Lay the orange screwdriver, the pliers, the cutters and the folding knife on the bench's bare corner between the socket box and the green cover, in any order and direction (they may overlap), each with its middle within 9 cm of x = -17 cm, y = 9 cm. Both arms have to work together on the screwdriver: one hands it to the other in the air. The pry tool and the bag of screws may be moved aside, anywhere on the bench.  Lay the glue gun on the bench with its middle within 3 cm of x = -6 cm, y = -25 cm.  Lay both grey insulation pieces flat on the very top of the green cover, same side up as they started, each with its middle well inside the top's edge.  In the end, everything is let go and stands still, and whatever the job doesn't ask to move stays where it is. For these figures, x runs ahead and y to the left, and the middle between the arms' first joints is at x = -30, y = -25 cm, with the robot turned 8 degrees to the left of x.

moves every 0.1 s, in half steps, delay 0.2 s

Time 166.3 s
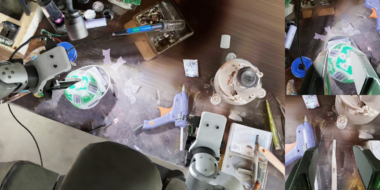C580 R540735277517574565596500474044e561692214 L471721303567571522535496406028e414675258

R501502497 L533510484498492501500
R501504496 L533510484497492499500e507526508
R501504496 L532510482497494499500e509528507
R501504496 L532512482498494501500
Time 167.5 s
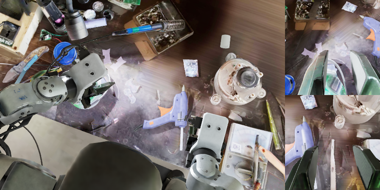C580 R540735277518574564596501473044e561692213 L488724302565569532549495413028e420687266

L526516501498494501500
L524520502496488501500
L525522504494482502500
L527524503494478500500
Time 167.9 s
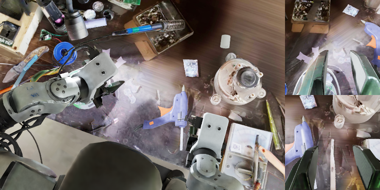C580 R540735277518575564596501473044e561692213 L492727304563569536554494416028e425693268

L522522503494480502500
L520524502492476503500
L520526502492472503500
L516522498492476503500
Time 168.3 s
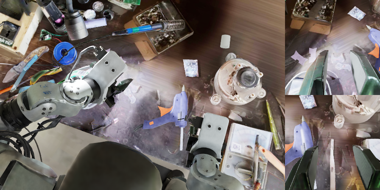C580 R540735277518575564596501473044e561692213 L496730305557570542566490426028e431699268

L515522499492472501500
L515524499489466500500
L514528497489460498500
L511528496487460500500
